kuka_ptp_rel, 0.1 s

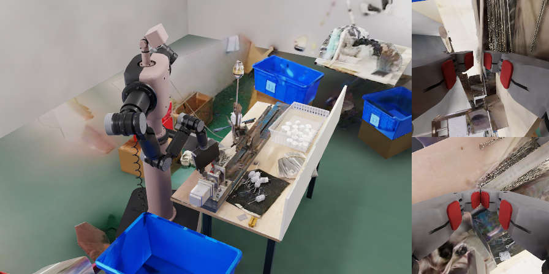R joints -84 109 -151 104 -4 -108 107, 330 -95 24, 12 24 -96, 72 64 25, 9. L joints -48 -111 130 -66 -10 -49 145, 388 94 60, 95 -30 -11, -4 22 -97, 22. Camera 457 -1623 1346, -8 82 -56, 99 10 0

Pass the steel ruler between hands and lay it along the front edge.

R: GRIP(9.0)
L: PTP_REL {A1 0.16, A2 -0.40, A3 0.02, A4 0.48, A5 0.00, A6 -0.74, A7 0.05}
L: GRIP(29.7)
